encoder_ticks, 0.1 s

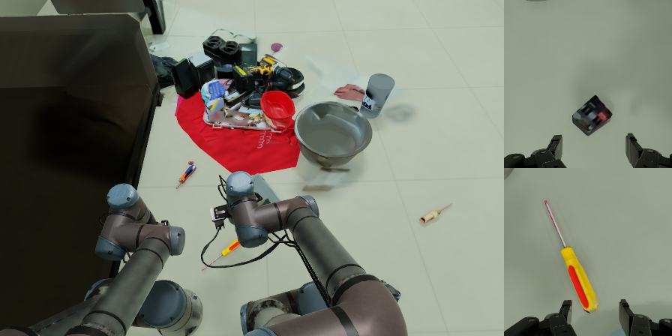R joints 108 -104 140 -126 -86 92, 259 19 89, -3 6 -100, 97 24 -1, 54. L joints 88 -115 152 -126 -90 -12, 244 325 59, 0 0 -100, -15 99 0, 71. Camera -135 -47 1066, 56 2 -83, 1 -100 -2
3273,863,3646,616,1069,3095,54,3054,741,3772,610,1027,1914,71

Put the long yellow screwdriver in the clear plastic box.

3325,889,3676,556,1034,2899,54,3054,741,3772,610,1027,1914,72
